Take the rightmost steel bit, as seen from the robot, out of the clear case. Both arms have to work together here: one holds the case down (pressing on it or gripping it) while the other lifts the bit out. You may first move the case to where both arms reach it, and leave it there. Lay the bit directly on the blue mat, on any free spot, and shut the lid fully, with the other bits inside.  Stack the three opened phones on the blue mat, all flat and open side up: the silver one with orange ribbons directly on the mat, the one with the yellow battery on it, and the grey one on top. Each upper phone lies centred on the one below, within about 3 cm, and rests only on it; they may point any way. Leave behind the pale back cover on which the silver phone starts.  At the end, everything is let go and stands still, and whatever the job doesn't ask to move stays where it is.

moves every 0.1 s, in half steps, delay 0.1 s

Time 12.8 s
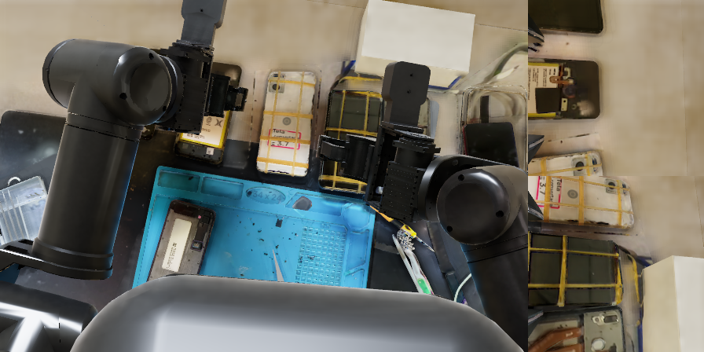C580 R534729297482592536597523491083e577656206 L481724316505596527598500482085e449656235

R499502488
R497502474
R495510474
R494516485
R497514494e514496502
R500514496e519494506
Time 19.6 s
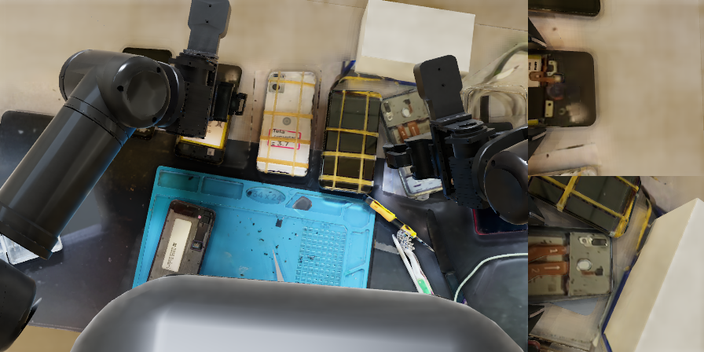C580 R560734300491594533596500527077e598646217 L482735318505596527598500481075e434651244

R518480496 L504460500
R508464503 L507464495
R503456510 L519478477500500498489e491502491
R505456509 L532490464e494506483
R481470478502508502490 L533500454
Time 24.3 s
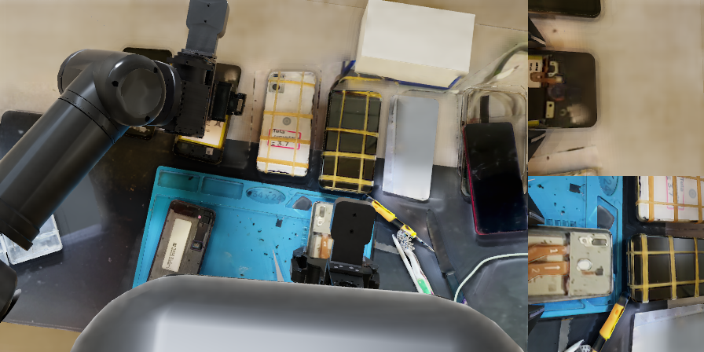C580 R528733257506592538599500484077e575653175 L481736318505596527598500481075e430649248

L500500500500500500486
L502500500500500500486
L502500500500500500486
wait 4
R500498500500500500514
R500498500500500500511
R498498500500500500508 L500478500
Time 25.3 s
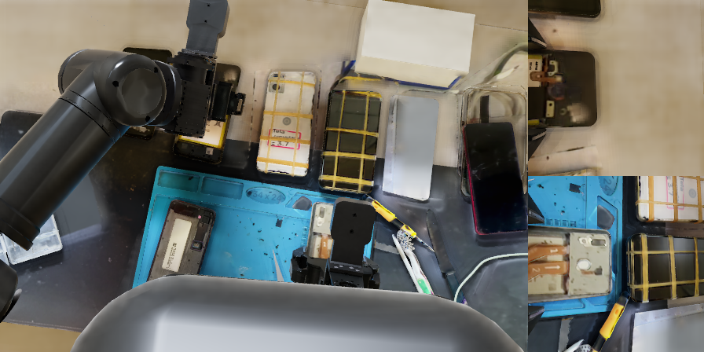C580 R528733257506592538599500484081e575653175 L481736318505596527598500481075e430649247

L500454500
R502466500 L520456479
R504434500e520494498 L538470453
R555442501500492500500e564478496 L568488415500500496490
R600468498500482500500 L584494399499498494490
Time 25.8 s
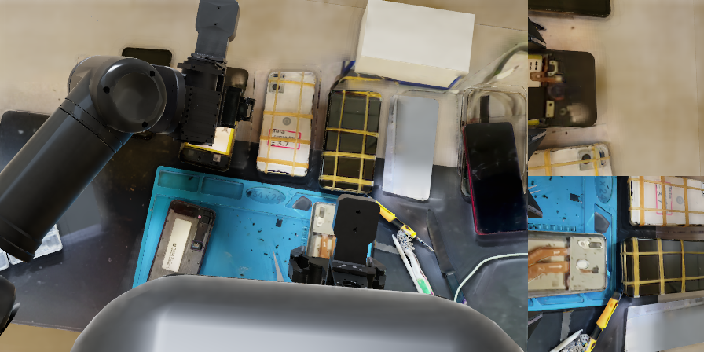C580 R530724256503593537599502487086e582649175 L488727310504596528598501482075e431652241

R635480499501480496500 L591500388497500494490
R639482497500480496500 L591500388497500494490
R641484497500480496500 L589500390
R641484497501478496500 L589500390500500496490e527514444
R586490497500488496500e552446496 L591500388497500494490e528510450
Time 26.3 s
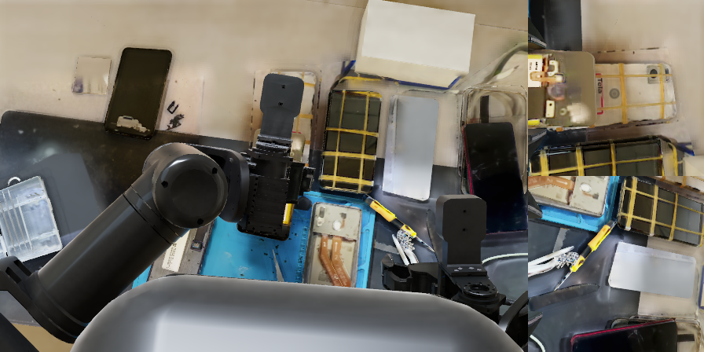C580 R560720256497593537600502504086e606636175 L508727286507596527599498484075e438658226

R534496498e507488491 L589500388
L580500399500500496490
L573502408
L539512445
L515522476e499500510
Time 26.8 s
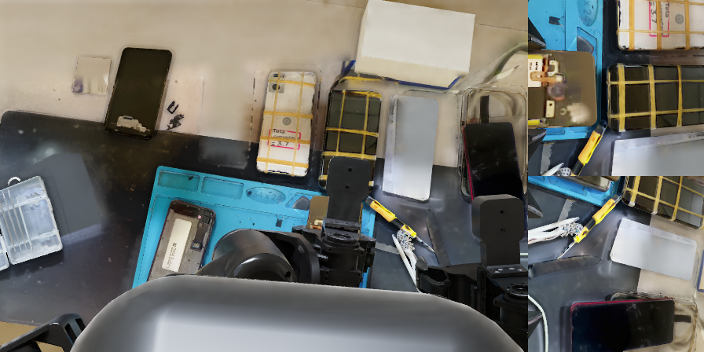C580 R567719255497593537600500507086e612630174 L528728263509596527599495484075e447660215

L496526499e489500524
L496524502
L498514500
L498504500
hold
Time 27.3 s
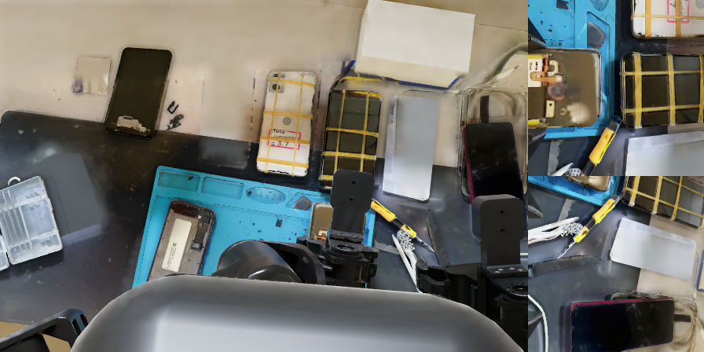C580 R567719255498593537600500507086e611630174 L528733261509596527599495484075e447660217

hold
L500500502500500500514
L500498502500500500513
L500498502500500500511
Le490498517
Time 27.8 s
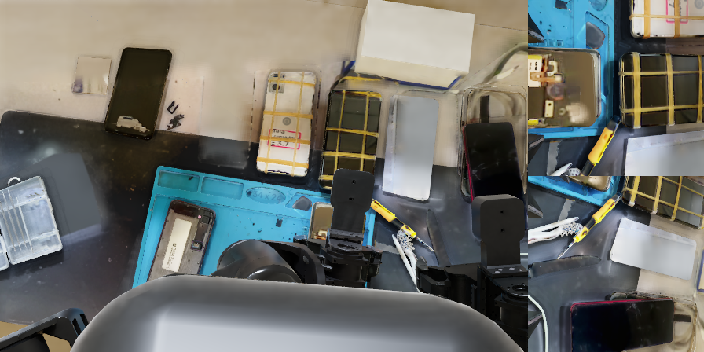C580 R567719255498593537600500507086e611630174 L528732261509596527599495484085e446660217

L498470500e484498518
L494442503
L465452496
L427478493500504500500
L392502487499506504500
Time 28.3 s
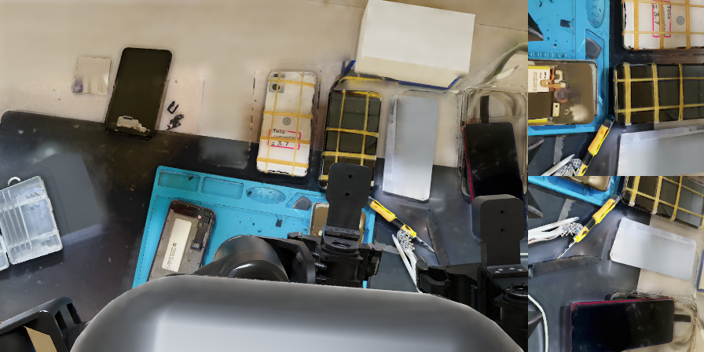C580 R567719255498593537600500507086e611630174 L521724261509596527598496483087e437658218

L390504487498506502500
L383506486499506504500
L385506486499506504500
L385506486496506502500
L383506484496506502500e408454475
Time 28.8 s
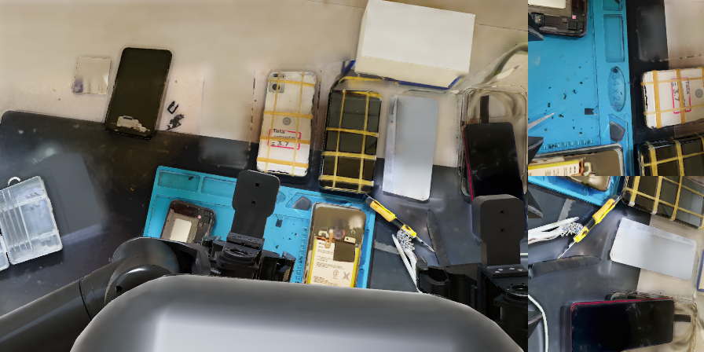C580 R567719255498593537600500507086e611630174 L495725259508596526597498477087e415653215

L398506488499504504500e424456475
L412506487499502504500
L436504490
L453502494500502502500
L479500495
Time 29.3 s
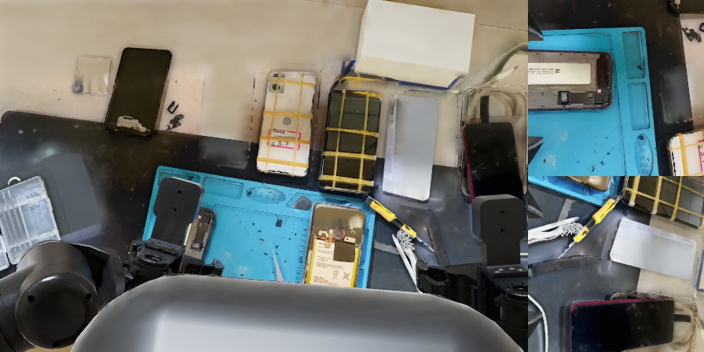C580 R567719255498593537600500507086e611630174 L472726257507596526596500473087e398643212

L494500497
hold
hold
hold
hold
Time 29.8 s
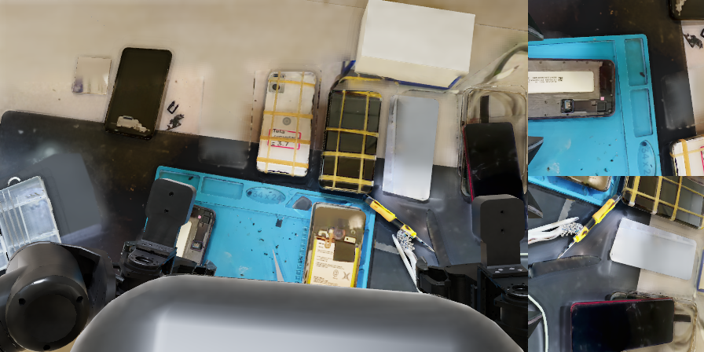C580 R567719255498593537600500507086e611630174 L471726256507596526596501473087e396641212

hold
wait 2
L500504504
L501510506
L503510506
L503510508
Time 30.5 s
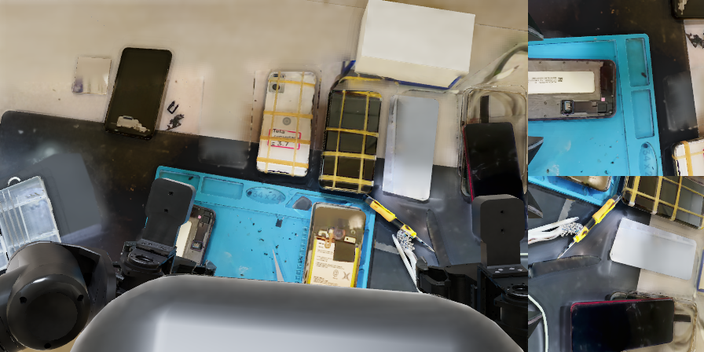C580 R567719255498593537600500507086e611630174 L471727257506597525596501473087e396642212

L503512510
L503510508
L505510505
L503512506
L502510504
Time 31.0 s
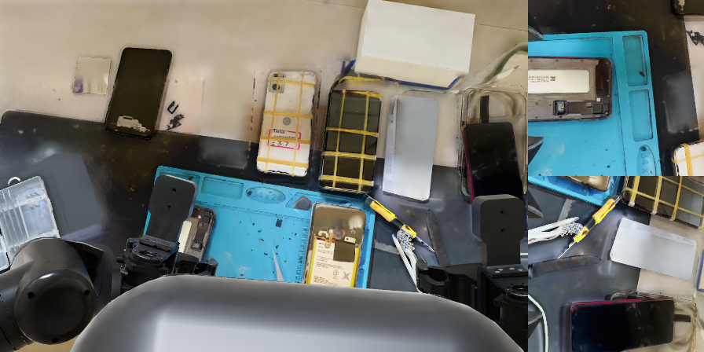C580 R567719255498593537600500507086e611630174 L472730258507597525596500473087e398643213

L502510502
L502512502
L502510502
L502510502
L502512502
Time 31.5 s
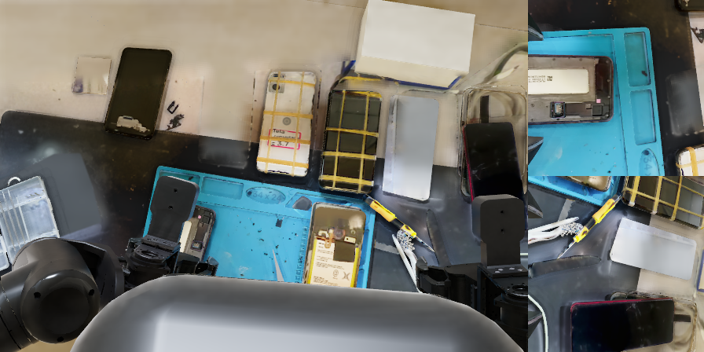C580 R567719255498593537600500507086e611630174 L472733258507597525596501473087e399644213

L502510502
L502504502500500500469
L502500504500500498469
L502500502500500498478
L500500502500500500487
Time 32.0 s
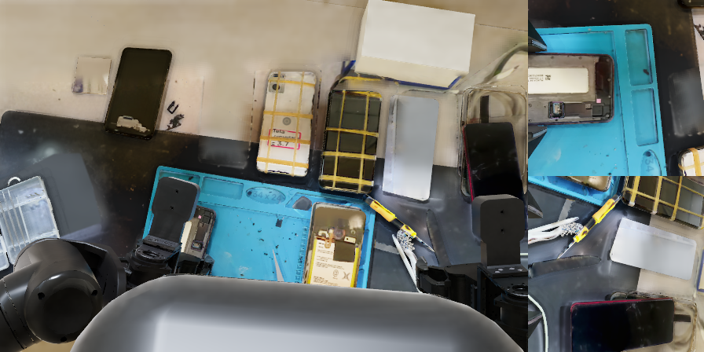C580 R567719255498593537600500507086e611630174 L472734258507597525596500473071e399644213

L500500502500500500487
L500500502500500500487
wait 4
L500476502
L500452502
L528452501502498498490
L556466497
L600480492498496496490
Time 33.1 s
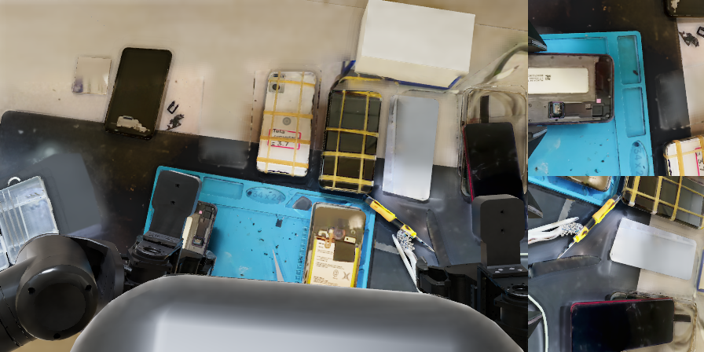C580 R567719255498593537600500507086e611630174 L475727259506597525597501474071e401645213

L624490495499494494490
L636496491499494494490
L630496492500492496490e621548485
L632496494499492494490e623538485
L630498490498492496490
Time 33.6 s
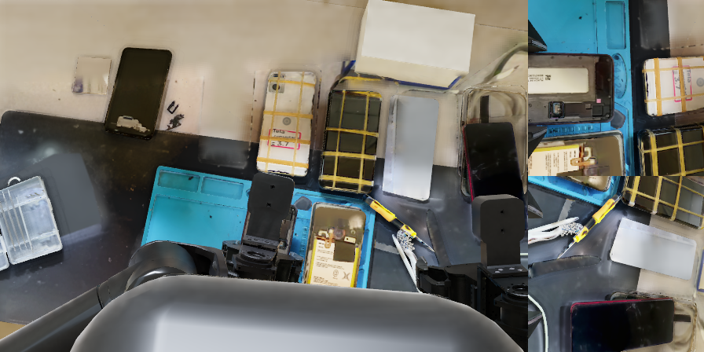C580 R567719255498593537600500507086e611630174 L509724258508596525598496481071e427657212

L612502492498496498490
L598502494500496496490
L550514498
L516520496
L496524500
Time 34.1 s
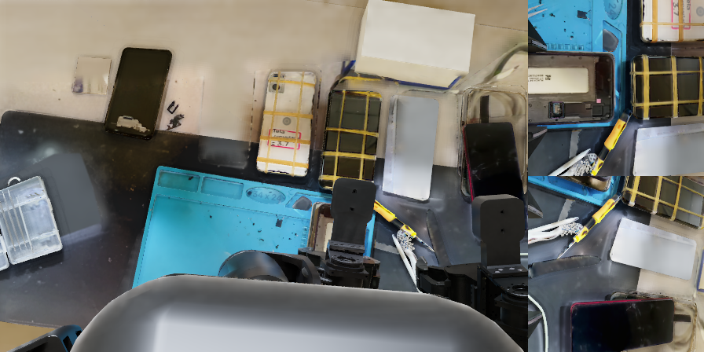C580 R567719255498593537600500507086e611630174 L528726256510596525599494484071e445660212

L500522500e494500519
L500514498e494500519
L498504500
hold
hold
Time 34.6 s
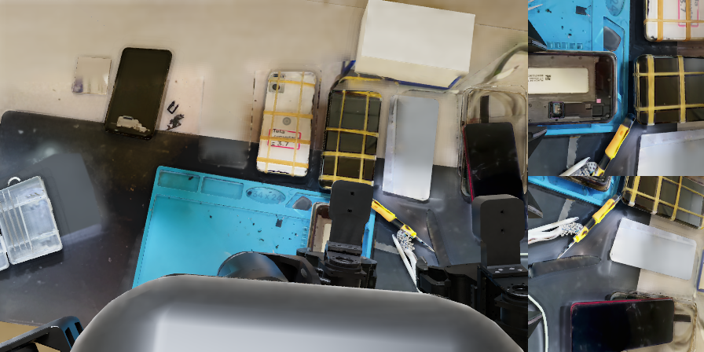C580 R567719255498593537600500507086e611630174 L528730256509596525599495484071e444660215

hold
L500500498500500500518
L500500500500500500518
L500498500500500500514
hold
L496468500e488498516
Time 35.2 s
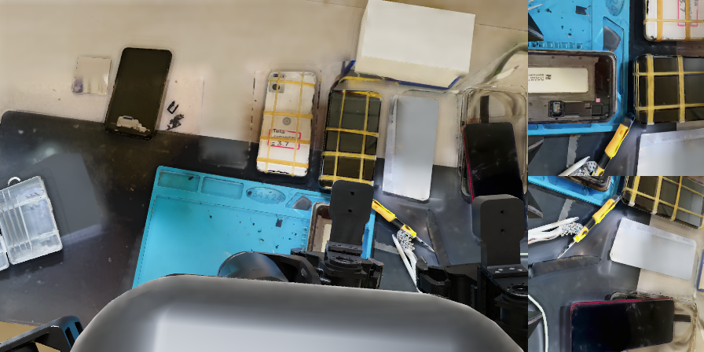C580 R567719255498593537600500507086e611630174 L528729256509596525599494484087e442660215

L494438499e482498516
L459448511501496496460
L419474514497492490460
L381496519495488491460
L377496519497486490467
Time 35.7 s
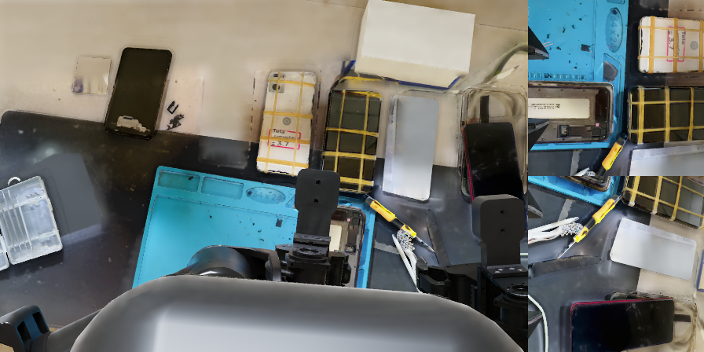C580 R567719255498593537600500507086e611630174 L516720258512597523599490488051e431658215

L375500517497486492479e395464465
L377500517497486490490e401456464
L373500516495486491500
L371502518495486493500
L371506518491482505500
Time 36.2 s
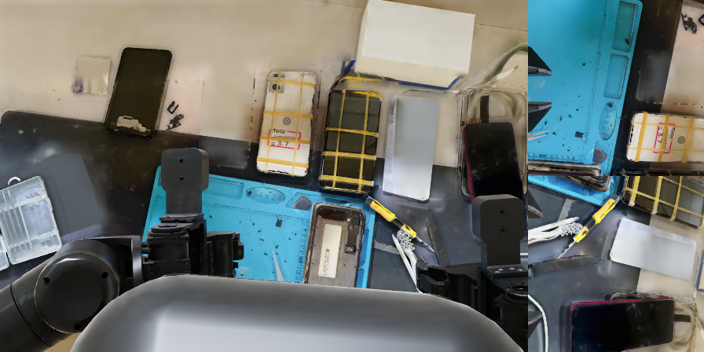C580 R567719255498593537600500507086e611630174 L482720263520596521598479502025e403646209

L369510516486478516500
L373512520484478520500
L369516520483480522500e474476503
L371516520483480522500e479480507
L371516520483478522500
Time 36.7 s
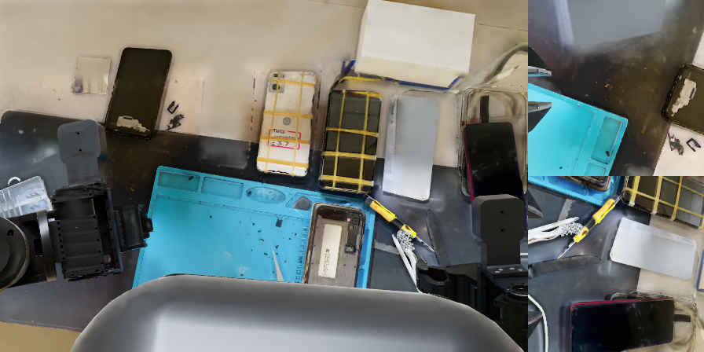C580 R567719255498593537600500507086e611630174 L450723267501600507598498522025e392637210

L387512518484480520500
L405508518488484516500
L431508513491490511500
L449506510493492509500
L476502505497496504500
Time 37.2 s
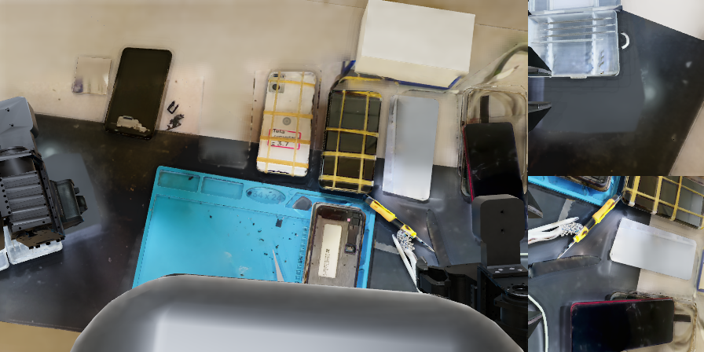C580 R567719255498593537600500507086e611630174 L429726269488599496594512533025e388633213

L491500505
hold
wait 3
L494504503
L491508505
L493506505
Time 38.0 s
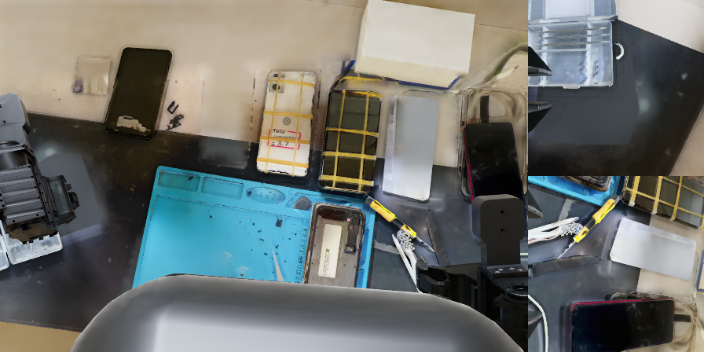C580 R567719255498593537600500507086e611630174 L427726270487599495593514534025e388633214

L495508505
L495510505
L496508502
L500510500
L502514500e499498510
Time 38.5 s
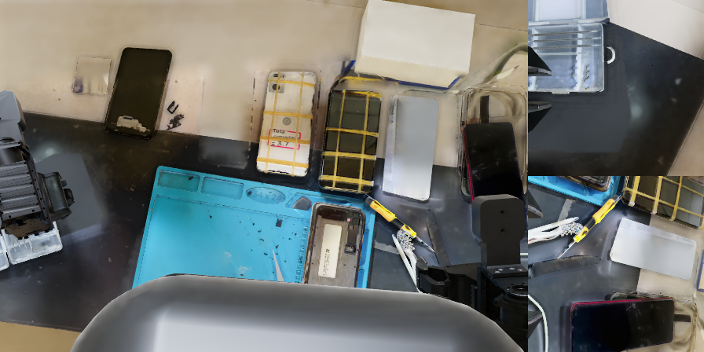C580 R567719255498593537600500507086e611630174 L425728272487599495593514534025e388633215

L504516498e499498510
L500514498
L500508500
L502510500
L504514500
